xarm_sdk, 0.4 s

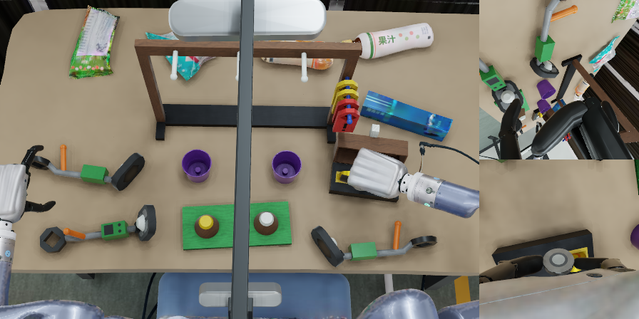R 362 -253 80, 6 10 -99, 31 94 11, 32, tips -11 91 131, -25 113 150, -27 73 96, -43 81 86, -57 79 69. L 331 389 179, 50 -63 -59, 83 16 53, 99, tips 29 60 145, 40 150 147, 37 72 86, 53 78 76, 67 77 62. Camera -72 0 1278, 38 0 -93, 1 -100 0
right.set_servo_cartesian([362.1, -253.5, 79.8, 173.6, 1.6, 161.6])
right.set_gripper_position(269)
right.move_thumb(-11.1, 91.4, 131.3)
right.move_index(-24.5, 113.0, 150.5)
right.move_middle(-26.9, 72.7, 96.3)
right.move_ring(-43.3, 80.7, 86.1)
right.move_little(-56.7, 78.9, 69.4)
left.set_servo_cartesian([331.0, 388.9, 178.7, 138.0, 37.1, 72.1])
left.set_gripper_position(850)
left.move_thumb(28.9, 59.6, 145.2)
left.move_index(40.2, 150.0, 146.6)
left.move_middle(37.3, 72.0, 85.6)
left.move_ring(53.1, 78.4, 76.5)
left.move_little(66.7, 76.7, 62.2)

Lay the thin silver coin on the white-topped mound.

right.set_servo_cartesian([348.9, -211.1, 91.5, 170.0, -12.9, 154.6])
right.set_gripper_position(137)
right.move_thumb(-11.1, 91.3, 131.5)
